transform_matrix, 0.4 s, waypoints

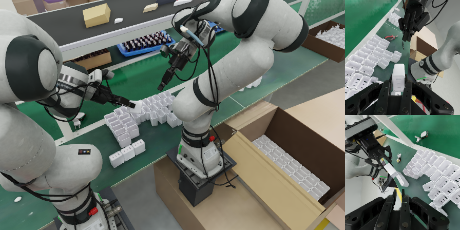R 244 -247 240, -14 78 -60, 56 -44 -70, 18. L 241 -86 219, -27 -73 -63, -86 -12 50, 32. Camera -465 197 901, 57 -41 -71, -58 -81 0
right matrix: 0.819 0.556 -0.143 0.244 0.436 -0.442 0.784 -0.247 0.373 -0.704 -0.605 0.240; gripper: 0.018
left matrix: 0.438 -0.859 -0.266 0.241 -0.675 -0.119 -0.728 -0.086 0.594 0.498 -0.632 0.219; gripper: 0.032

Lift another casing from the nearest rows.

right matrix: 0.937 0.307 -0.168 0.220 0.350 -0.812 0.468 -0.289 0.008 -0.497 -0.868 0.185
left matrix: 0.226 -0.950 -0.216 0.201 -0.926 -0.140 -0.352 -0.058 0.304 0.279 -0.911 0.188; gripper: 0.000
